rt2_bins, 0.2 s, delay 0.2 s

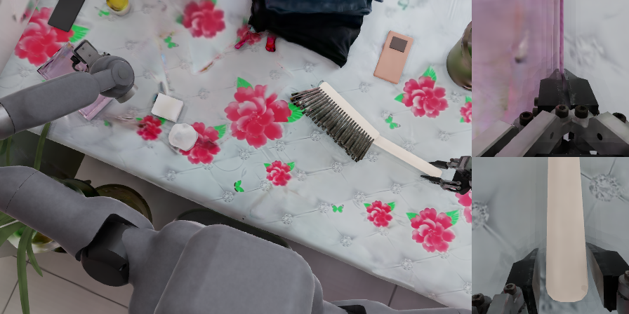R 457 -409 10, 4 64 -77, 100 -6 0, 38. L 387 591 24, 23 60 -77, 93 -36 0, 3. Camera 114 32 1093, 16 7 -98, 38 -93 0

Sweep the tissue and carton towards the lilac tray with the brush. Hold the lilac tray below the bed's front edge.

0 128 128 128 128 128 128 255 128 128 139 128 128 128 255
